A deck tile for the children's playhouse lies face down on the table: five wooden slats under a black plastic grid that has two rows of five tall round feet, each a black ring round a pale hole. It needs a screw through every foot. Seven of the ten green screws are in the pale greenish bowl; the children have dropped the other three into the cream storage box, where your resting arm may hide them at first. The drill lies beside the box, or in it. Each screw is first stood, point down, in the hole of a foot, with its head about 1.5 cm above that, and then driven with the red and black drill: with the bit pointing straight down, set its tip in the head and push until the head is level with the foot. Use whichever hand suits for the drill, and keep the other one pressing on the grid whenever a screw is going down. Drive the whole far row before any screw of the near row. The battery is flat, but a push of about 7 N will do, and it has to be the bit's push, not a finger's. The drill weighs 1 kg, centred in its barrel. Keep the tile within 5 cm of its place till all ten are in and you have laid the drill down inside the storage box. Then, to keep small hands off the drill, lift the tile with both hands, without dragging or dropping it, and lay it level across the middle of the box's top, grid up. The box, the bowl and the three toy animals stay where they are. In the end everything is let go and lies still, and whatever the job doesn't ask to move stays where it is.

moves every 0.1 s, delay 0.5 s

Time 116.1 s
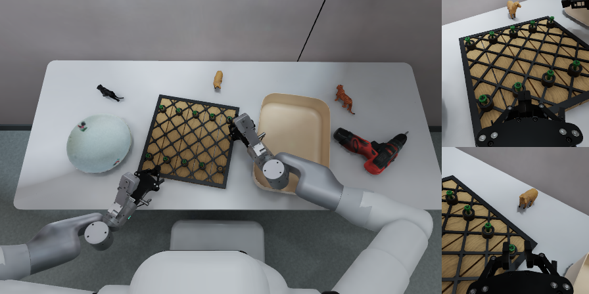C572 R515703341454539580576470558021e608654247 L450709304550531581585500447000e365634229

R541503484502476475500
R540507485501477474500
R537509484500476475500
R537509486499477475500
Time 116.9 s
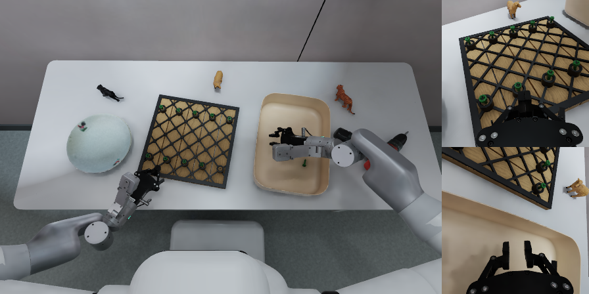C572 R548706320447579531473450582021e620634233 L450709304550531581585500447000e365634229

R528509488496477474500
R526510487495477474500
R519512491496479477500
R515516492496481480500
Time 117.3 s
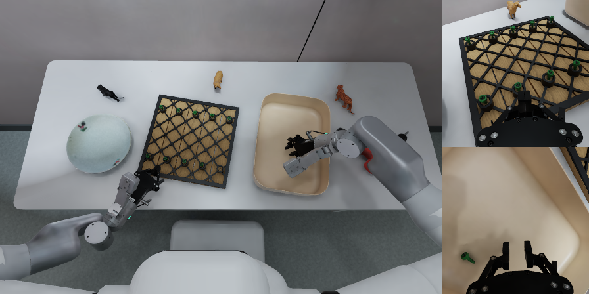C572 R563712312476596512430474567021e618632238 L450709304550531581585500447000e365634229

R506510495498489490500
R500503498499497498500
R499499502
hold
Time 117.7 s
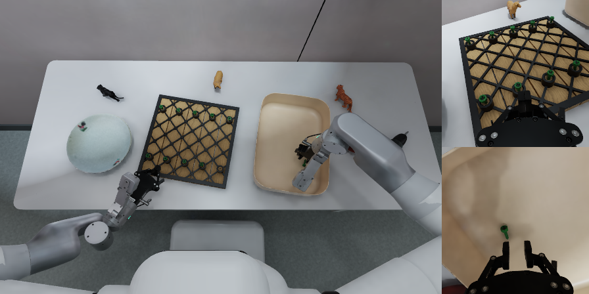C572 R573716307507600503411505545021e616632244 L450709304550531581585500447000e365634229

hold
hold
hold
hold
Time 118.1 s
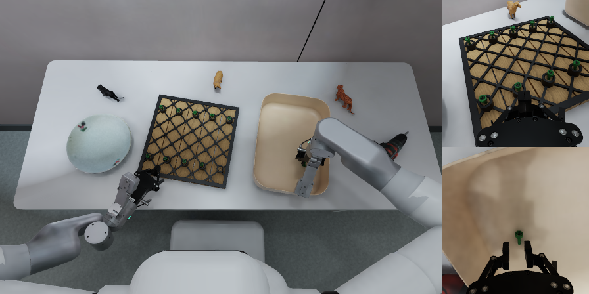C572 R574718306515599501408514536021e614632247 L450709304550531581585500447000e365634229

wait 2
R500506500
R500511500
R501512498500501499500
R501510498e497491505
R501507499e497487506
R503505500
R502506500
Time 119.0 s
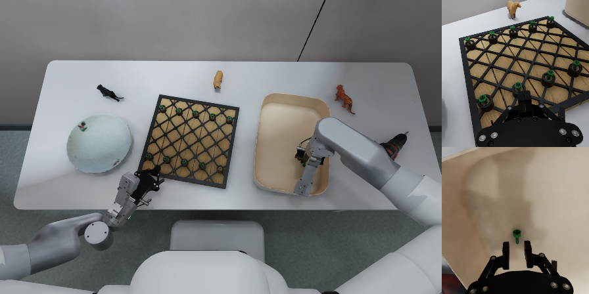C572 R574720307515599502408513536021e614631248 L450709304550531581585500447000e365634229

R501507500
R501507499e497493505
R501505499500501500495e497492505
R502501500500500499495
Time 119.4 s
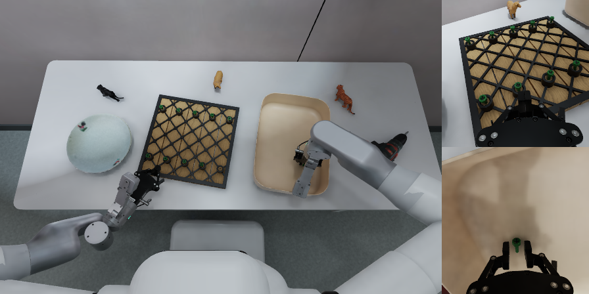C572 R574723306515599502408514537021e613629250 L450709304550531581585500447000e365634229

R501500500500500500494
R500500500500500500494
R501500500500500500495
R501500500500500500495
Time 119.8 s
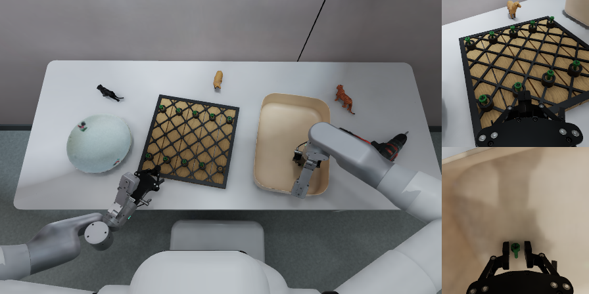C572 R574726306515599502408514537019e612628251 L450709304550531581585500447000e365634229

R501500500500500500495
R501500500500501500495
R501500500500500500507
hold
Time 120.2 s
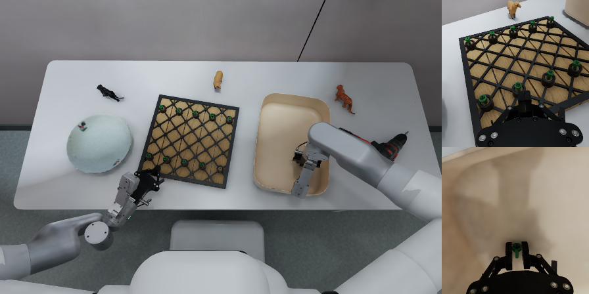C572 R574726306515599502408514537012e612627251 L450709304550531581585500447000e365634229

hold
hold
hold
R500491500
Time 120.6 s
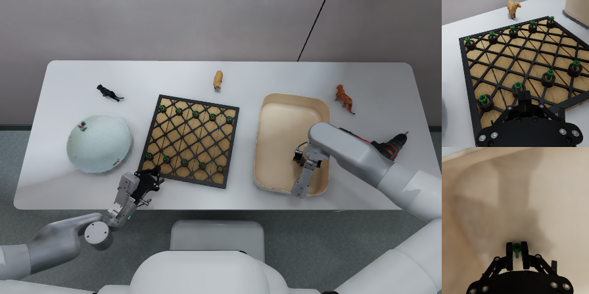C572 R574726306515599502408514537012e612627251 L450709304550531581585500447000e365634229

R500482500
R487477502500507513500
R474477503500515525500e512492478
R470477505501518530500e513496474
R467478504501518531500
R463479504500519532500
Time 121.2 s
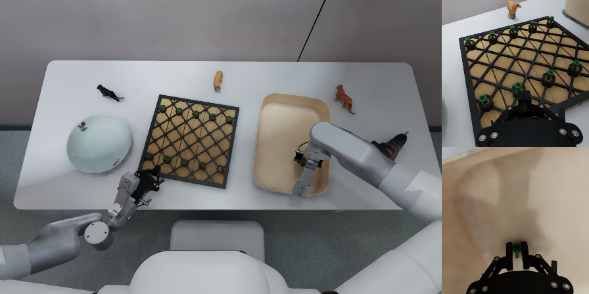C572 R573721306512599501408510538012e614626248 L450709304550531581585500447000e365634229

R461479503499519531500
R460480503498519530500
R457480502498519531500
R455482500496520530500
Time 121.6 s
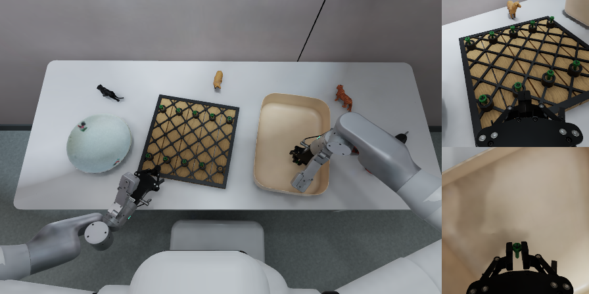C572 R561713307473596504422476557012e617625241 L450709304550531581585500447000e365634229

R454484498495521529500
R452490497493522528500
R450495495491523527500
R448502492490524525500
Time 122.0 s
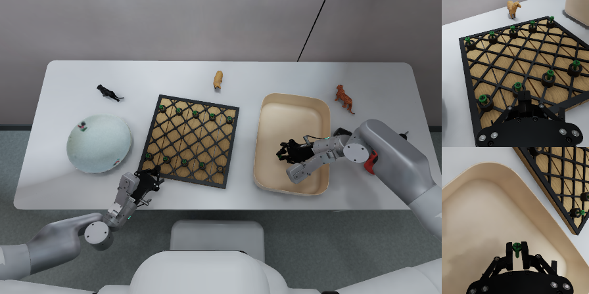C572 R543703310435574518460447575012e620628233 L450709304550531581585500447000e365634229

R447507488489524523500
R449512485486524521500e487534525
R452513483485525520500e480544528
R461516481484527518500
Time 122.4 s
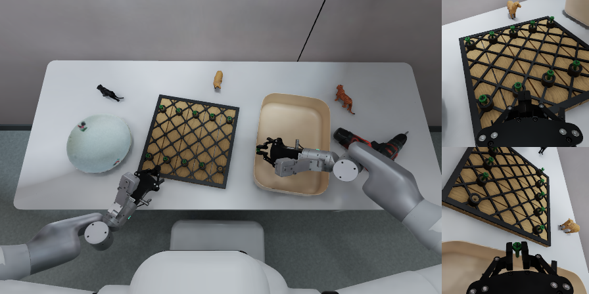C572 R524696314420543541513445583012e620632232 L450709304550531581585500447000e365634229

R469520477482527516500
R482525476483524512500
R492528477484520509500
R497517486490511505500
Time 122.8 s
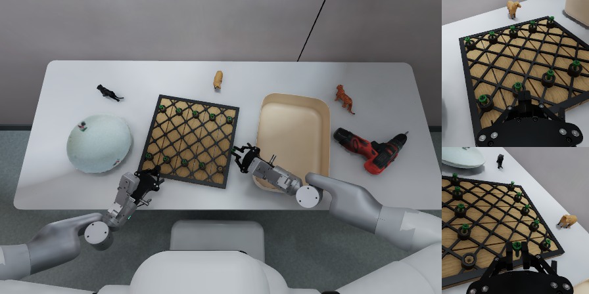C572 R506699313431527567560469574012e615643240 L450709304550531581585500447000e365634229

R497505494497502502500
hold
hold
hold
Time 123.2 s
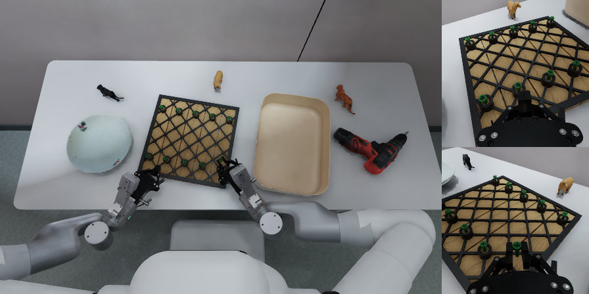C572 R499709305454533583587497549012e606659248 L450709304550531581585500447000e365634229

hold
hold
hold
hold
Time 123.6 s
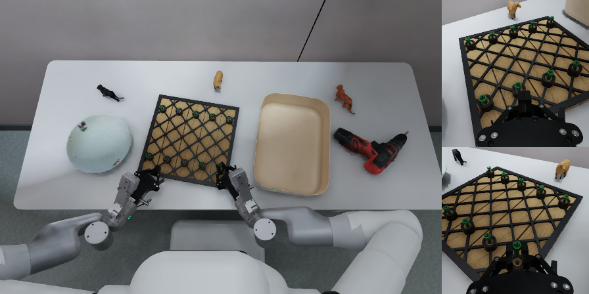C572 R498710304455534583588500548012e603664248 L450709304550531581585500447000e365634229

R500505500
R500509500
R499510500
R499508499
R499508499
R499509498
R499508498
R499505498
R499503498
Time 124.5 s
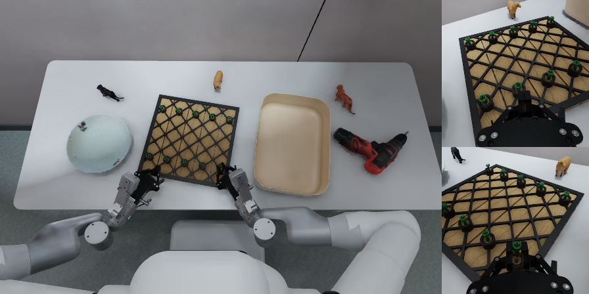C572 R499713304456534583588500547012e603664248 L450709304550531581585500447000e365634229

R499502498
R499502498
R499501499
R499501499500500500514
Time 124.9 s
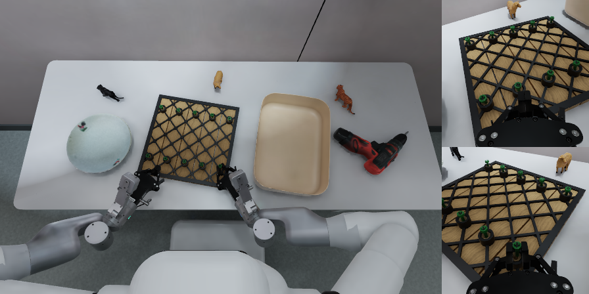C572 R499716304456534583588500547012e603665248 L450709304550531581585500447000e365634229

R499500499500500500509
R500500499500500500505
hold
hold
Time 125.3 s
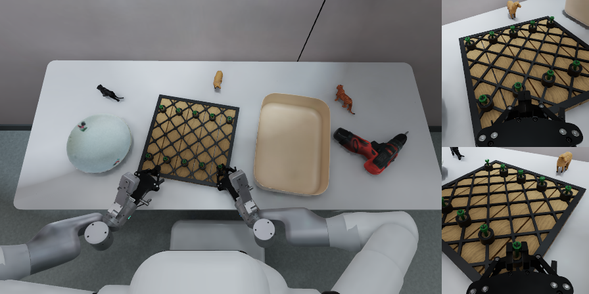C572 R499716304455534583588500548012e602665248 L450709304550531581585500447000e365634229

hold
hold
hold
hold
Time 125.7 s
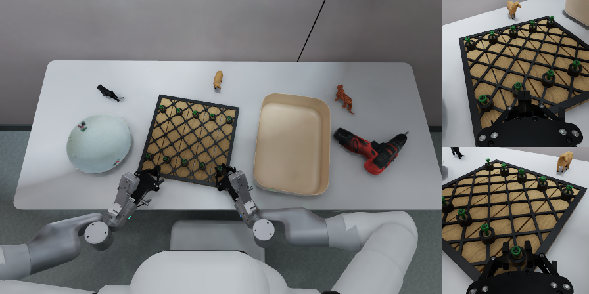C572 R499716304455534583588500548021e603665247 L450709304550531581585500447000e365634229

hold
R502492497
R504485494
R497468501508490499500
R490455509516481498500
R507455521520476494540
R523462525521473491540
R547476529518477489539
R558487526515479487520
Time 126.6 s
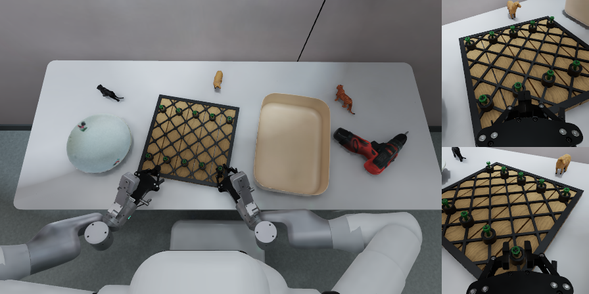C572 R498710302450531581585498553021e606660246 L450709304550531581585500447000e365634229

R565495523512483486509
R565497521510485487500e509485474
R564499518508486487500 L510505501
R565501517507488486500 L519510501
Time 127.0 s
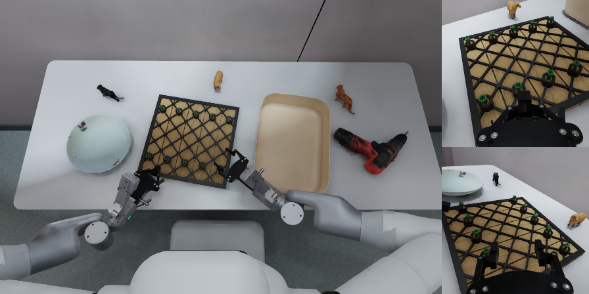C572 R504694308424518562557473577062e616644238 L450709304550531581585500447000e365634229

R565501515507490485500 L526519499
R565500515506491484500 L526526499
R564499513505492483500 L517518498
R564498512505493483500 L506507498
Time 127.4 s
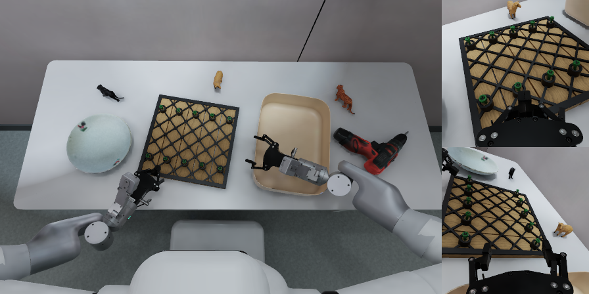C572 R529694313414527543528454584071e621635228 L451710305549531581585500448000e366636231

R564498510505494482500 L499502500
R565498509504495481500 L498502500
R564498508504496481500
R563499507503496481500
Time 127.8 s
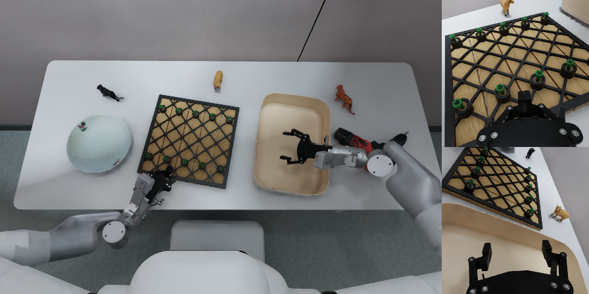C572 R555695316416544531502445584071e622632225 L461717304550531581585500447000e369642240

R563500504502497481500
R562501504503498481500
R562502502503499480500
R561503500502499480500
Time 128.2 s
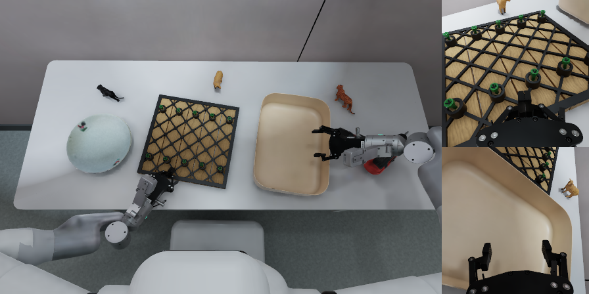C572 R584696316430567525476445580071e622630225 L460717304550531581585500447000e369644242

R561502497502499482500
R561502495503499483500
R561503491504500483500
R559503488505500484500
